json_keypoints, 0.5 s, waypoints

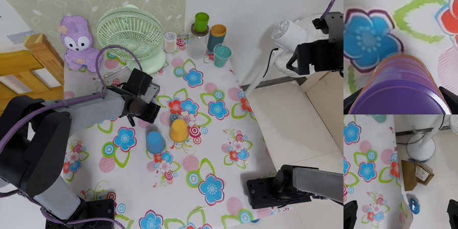R 275 -350 315, 45 4 -89, 1 -100 -4, 89. L 329 88 42, 30 -21 -93, -55 -83 1, 68. Camera -7 35 715, 42 -5 -91, -12 -99 0
{"right": {"points": [221.2, -354.0, 422.2, 274.2, -295.1, 316.8, 275.3, -404.3, 313.0]}, "left": {"points": [293.0, 113.2, 153.9, 305.3, 51.6, 42.6, 353.7, 124.8, 42.1]}}

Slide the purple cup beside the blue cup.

{"right": {"points": [221.3, -353.9, 422.2, 274.2, -295.1, 316.8, 275.4, -404.1, 313.0]}, "left": {"points": [226.5, 191.2, 152.6, 242.6, 135.9, 39.1, 281.2, 211.2, 39.4]}}
